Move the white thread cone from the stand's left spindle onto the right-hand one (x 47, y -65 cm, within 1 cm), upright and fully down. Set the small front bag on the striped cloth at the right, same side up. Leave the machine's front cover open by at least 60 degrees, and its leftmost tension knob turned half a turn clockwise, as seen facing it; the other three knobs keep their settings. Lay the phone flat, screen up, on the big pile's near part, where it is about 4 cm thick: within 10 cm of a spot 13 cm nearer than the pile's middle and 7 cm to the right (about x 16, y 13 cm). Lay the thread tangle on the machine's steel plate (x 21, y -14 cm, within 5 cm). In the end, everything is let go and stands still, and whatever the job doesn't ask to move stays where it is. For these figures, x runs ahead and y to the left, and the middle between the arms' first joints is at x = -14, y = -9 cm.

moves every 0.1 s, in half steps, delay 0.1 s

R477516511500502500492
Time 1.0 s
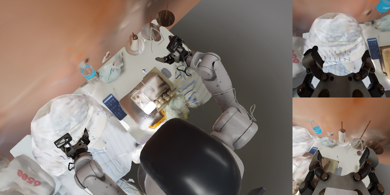C579 R513740360417528548549498587121e606759274 L409767253450560562579502561121e490761162

R456532524500502500492
R429550534500502503470
R416560541500504503474
R415564539500506506476
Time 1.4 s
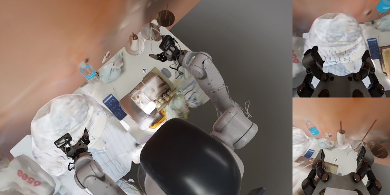C579 R501750367418527550552497586090e600761277 L409767253450560562579502561121e490761162

R421558536504506507489
R438548528504506507494
R453534521501506507500
R474516511501504504500
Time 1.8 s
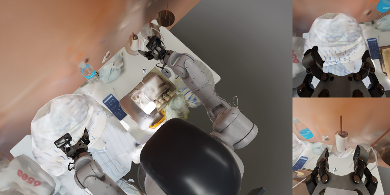C579 R489759374419521555556497583080e591763279 L409767253450560562579502561121e490761162

R490506501
hold
hold
hold
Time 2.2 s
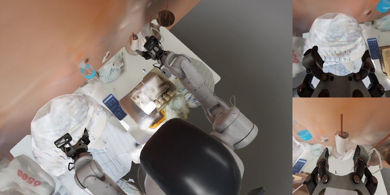C579 R488759374420521556556497583080e588763280 L409767253450560562579502561121e490761162

R482504513
R465510524
R457508528
R460506525
R469504520
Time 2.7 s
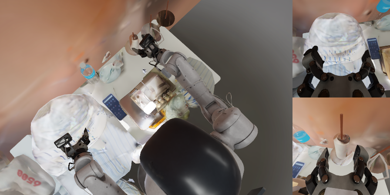C579 R481762379420521556557497582080e584762283 L409767253450560562579502561121e490761162

R474504517
R484502510499500501460
R494500503499500501460
R499498499500500500460
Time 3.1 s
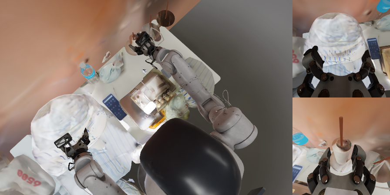C579 R478762381420521556557498582048e580762285 L409767253450560562579502561121e490761162

R500500500500500500460
R500500500500500500460
R500500500500500500460
hold
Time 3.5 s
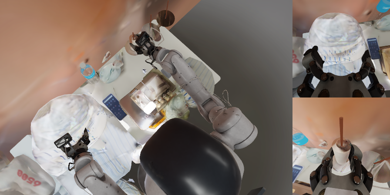C579 R478762381420521556557498582048e580762286 L409767253450560562579502561121e490761162

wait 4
R500466500
R500432500
R500386503
R501362504
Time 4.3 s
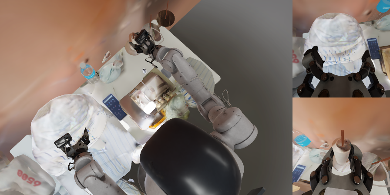C579 R478753380420523555556498583048e578760288 L409767253450560562579502561121e490761162

R499350504
R499350504
R506354509504502504490
R513354516504504504490
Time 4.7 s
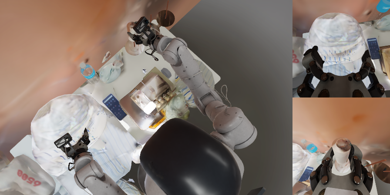C579 R478726381420522556557499582048e574756296 L409767253450560562579502561121e490761162

R546400550504516501490
R577442581504528501490
R597482598500534500490
R597492598500534500490
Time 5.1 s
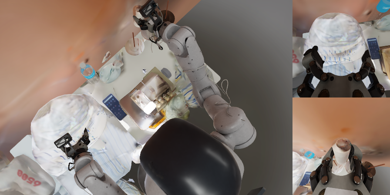C579 R491713394430521568569498572048e572751303 L409767253450560562579502561121e490761162

R599496599503534500490
R599496597503532500490
R590496588500526500490
R583494581500522500490
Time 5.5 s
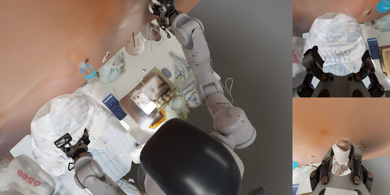C579 R509713413446521581583498556048e575748307 L409767253450560562579502561121e490761162

R572494570500514500490
R563496561
R548512545
R537528534
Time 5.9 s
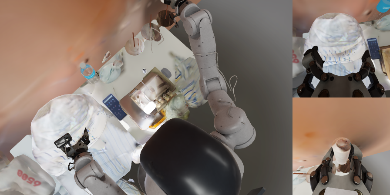C579 R521713425451521585586498551048e578746309 L409767253450560562579502561121e490761162

R517550517
R508560506
R503578500
R501590499
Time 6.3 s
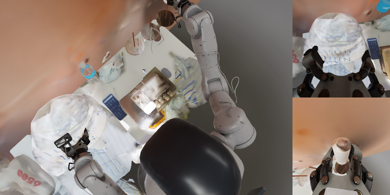C579 R523724427451520585586498551048e580748307 L409767253450560562579502561121e490761162

R501606499
R501612499
R501616499
R501612499
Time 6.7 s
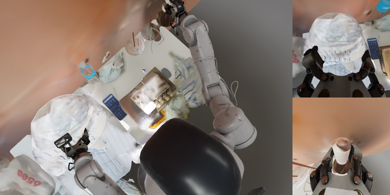C579 R524744427451520585586498550048e582753301 L409767253450560562579502561121e490761162

R501592499
R500572497
R499550499
R499542499
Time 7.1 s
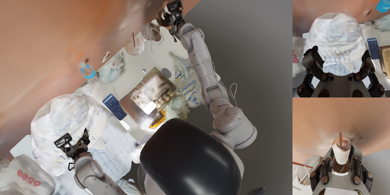C579 R524759427451521585586498550048e582755299 L409767253450560562579502561121e490761162

R500524500500500500528
R500510500500500500528
R500500500500500500524
R500500500500500500506
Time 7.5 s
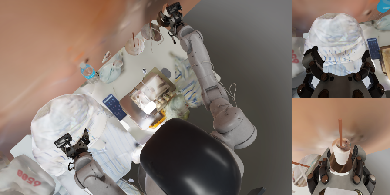C579 R524762427451521585586498550074e582755298 L409767253450560562579502561121e490761162

hold
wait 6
R513496479 L527518510497514500500
R524490459 L554534520494526503500
R537488438 L583558527492540503460
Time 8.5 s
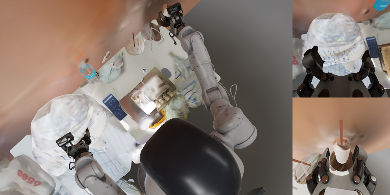C579 R526761423451520585586498551074e585757294 L414770255455561566584504553121e490761159

R543488427 L602570534490548501460
R530494453 L606576536487552499460
R511502483 L606576536487552499460
L603574536490552499460
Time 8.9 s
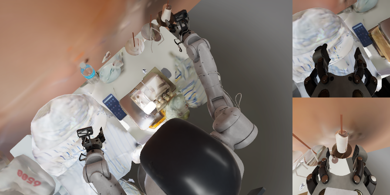C579 R531759414451520585586498551074e590760287 L434784262480565573598508519064e489760153

L605574537490552499460
L600568536490550499460
L600564533490552499466
L582556529490552499482
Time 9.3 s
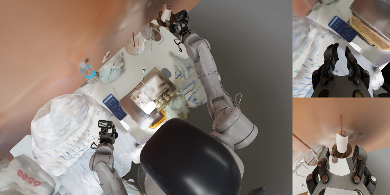C579 R531759414451520585586498550074e590760287 L456798269509570570598507481002e482759154

L566548527490552499500
L542536523493548499500e412484536
L530530519494548497500e404476539
L511526509494544500500
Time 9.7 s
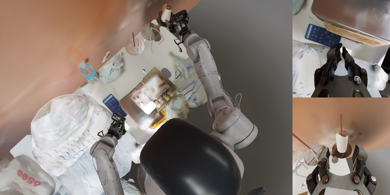C579 R531759414451520585586498550074e590760287 L467806273534573559585503447000e470757162

L506518511494536497500
L500512508496526496500e432470534
L497508506499518499500e429462522
L494508500499510501500
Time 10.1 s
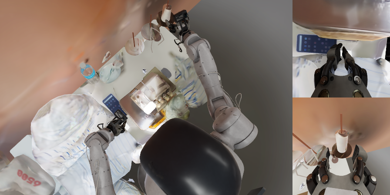C579 R531759414451520585586498550074e590760287 L468808274547573549572500431000e458753168

L497504500
hold
hold
hold
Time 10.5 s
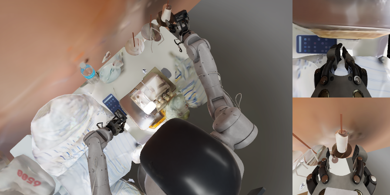C579 R531759414451520585586498550074e590760287 L468809274548574548571500430000e454751170

hold
L510518510
L518536521
L513540516e489494523
L501532507e474484514
L486518508
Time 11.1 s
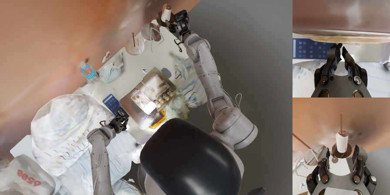C579 R531759414451520585586498550074e590760287 L470815278548573548571500430000e454750173

L482510515
L470504530
L462502538e466470548
L453502544e462462555
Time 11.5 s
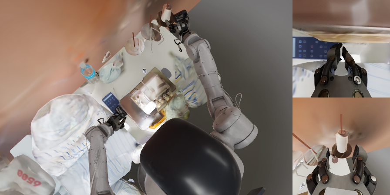C579 R531759414451520585586498550074e590760287 L466815283549572549571499430000e450747180

L448504541
L447504544
L456504541
L469504525e481468541
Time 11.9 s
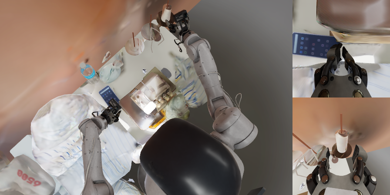C579 R531759414451520585586498550074e590760287 L457815292549573548571500429000e446741190

L477498517e479466530
L476494513
L482494513
L497474503
